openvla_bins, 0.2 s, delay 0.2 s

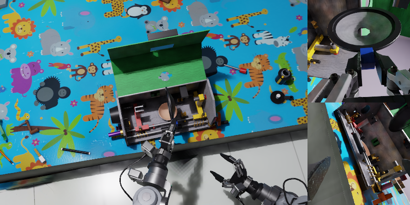R 234 229 1287, -79 -52 31, 26 -76 -60, 100. L 75 67 1184, 34 -81 49, -8 -54 -84, 18. Camera 1605, 0 -36 -93

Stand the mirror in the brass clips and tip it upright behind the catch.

128 128 128 128 128 128 253 135 133 140 129 136 124 0
